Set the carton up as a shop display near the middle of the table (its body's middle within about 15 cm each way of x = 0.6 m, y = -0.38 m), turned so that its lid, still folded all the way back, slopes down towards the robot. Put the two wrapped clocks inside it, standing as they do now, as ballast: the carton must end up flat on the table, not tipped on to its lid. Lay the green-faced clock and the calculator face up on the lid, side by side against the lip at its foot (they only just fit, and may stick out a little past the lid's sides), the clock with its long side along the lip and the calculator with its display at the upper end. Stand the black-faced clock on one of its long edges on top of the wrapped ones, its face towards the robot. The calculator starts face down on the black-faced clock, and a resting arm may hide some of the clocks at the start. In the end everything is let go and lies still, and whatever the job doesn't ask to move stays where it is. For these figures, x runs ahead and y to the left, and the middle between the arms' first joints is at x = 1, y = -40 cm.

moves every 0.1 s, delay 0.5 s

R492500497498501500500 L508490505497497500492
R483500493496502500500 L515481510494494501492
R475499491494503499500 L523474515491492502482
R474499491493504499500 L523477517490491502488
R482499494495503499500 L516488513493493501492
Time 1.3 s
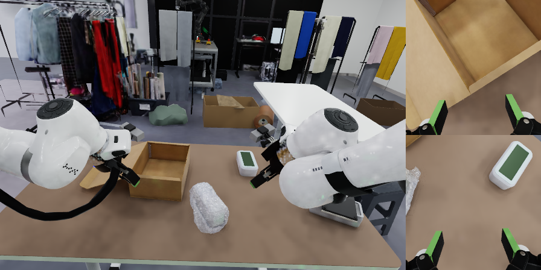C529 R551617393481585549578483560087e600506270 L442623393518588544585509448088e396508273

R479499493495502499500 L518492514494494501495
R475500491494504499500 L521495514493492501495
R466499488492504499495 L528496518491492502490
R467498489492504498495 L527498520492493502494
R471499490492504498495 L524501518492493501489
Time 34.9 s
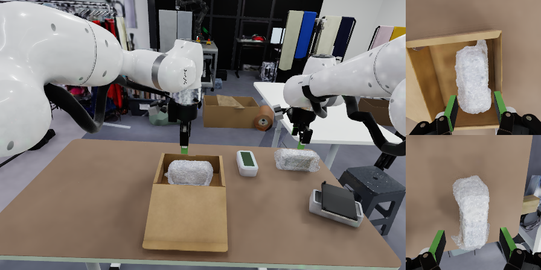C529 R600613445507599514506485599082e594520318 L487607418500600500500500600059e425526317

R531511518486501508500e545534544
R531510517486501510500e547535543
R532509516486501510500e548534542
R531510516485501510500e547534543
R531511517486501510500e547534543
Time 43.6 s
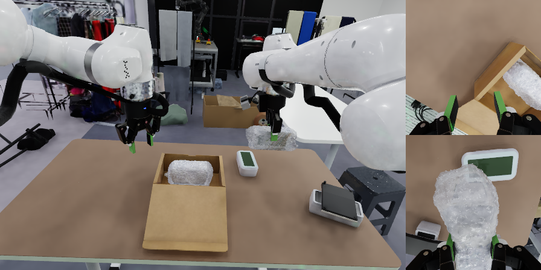C529 R568600432515599499505500600048e573523314 L453599401499600504573498568058e404510291

R477500490 L479494491501510501500
R477500489500499500490 L479495490501516501500
R479500490 L483496491500511500500
R477500490 L479494490501511500500
R478501490 L480495490500516501500
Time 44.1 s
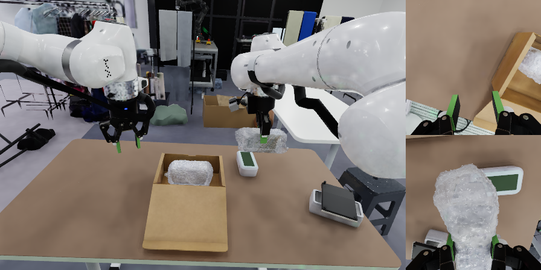C529 R554600427515599499505500600048e570522310 L442596396500600506588498547054e398509283

R480500491 L483497492500510501500
R476500490 L480494491501510500500
R477500491 L479495489501516501500
R477500491 L481496490500512501500
R475500490e488504494 L483496492500509500500
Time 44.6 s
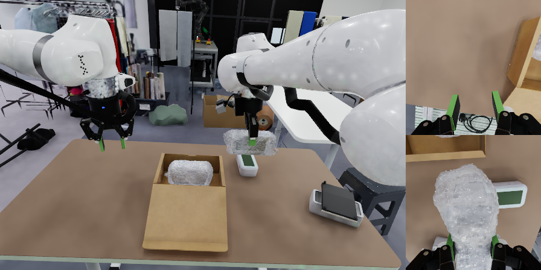C529 R545600423515599500504500600048e568521308 L434594392500600507597499525054e393508275

R476500491500499500490e488505495 L486497494500511501500
R467499487 L482496491500512501500
R465500486 L487495493501506500500
R469500488 L497498498
R469500488 L501502502
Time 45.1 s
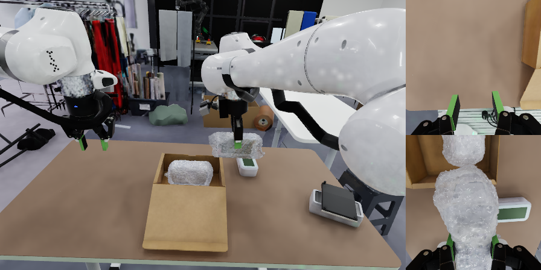C529 R533600417515599500504500600048e565522305 L423591387501600508600499504054e387509267

R467500486 L500501502
R467501486
R468501488500499500490
R469500489
R471500489
